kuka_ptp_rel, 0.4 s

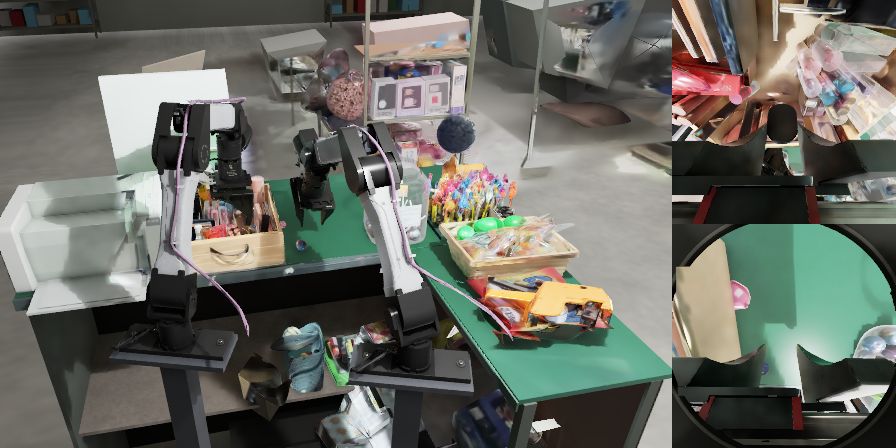R joints 31 128 102 -32 4 9, 455 37 49, 49 21 -85, 36 -93 -3, 50. L joints -2 118 101 -73 -4 -113, 408 195 96, 0 6 -100, 93 36 2, 46. Camera -804 -187 771, 86 11 -50, 13 -99 0

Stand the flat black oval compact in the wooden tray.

R: PTP_REL {A1 0.66, A2 -8.95, A3 -13.85, A4 7.62, A5 -6.91, A6 -0.08}
R: GRIP(51.1)
L: PTP_REL {A1 0.53, A2 0.87, A3 -4.29, A4 4.89, A5 0.51, A6 0.26}
L: GRIP(1.0)
